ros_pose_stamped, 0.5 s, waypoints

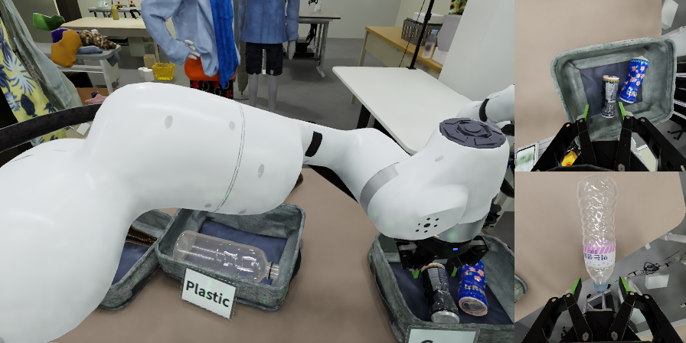R 612 -625 26, -1 0 -100, 84 -55 -1, 83. L 318 -348 99, 15 -27 -95, -11 -96 25, 59. Camera -46 7 580, 82 -1 -57, 0 -100 2
right_pose: {position: {x: 0.6117, y: -0.6253, z: 0.0264}, orientation: {x: -0.880, y: -0.474, z: 0.003, w: 0.002}}
right_gripper: {position: 0.0826}
left_pose: {position: {x: 0.3179, y: -0.3475, z: 0.0987}, orientation: {x: 0.987, y: -0.043, z: 0.083, w: 0.133}}
left_gripper: {position: 0.0586}

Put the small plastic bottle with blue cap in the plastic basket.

right_pose: {position: {x: 0.6119, y: -0.6253, z: 0.0225}, orientation: {x: -0.880, y: -0.474, z: 0.000, w: 0.001}}
right_gripper: {position: 0.0183}
left_pose: {position: {x: 0.3722, y: -0.3019, z: 0.1099}, orientation: {x: 0.983, y: -0.094, z: 0.096, w: 0.124}}
left_gripper: {position: 0.0820}
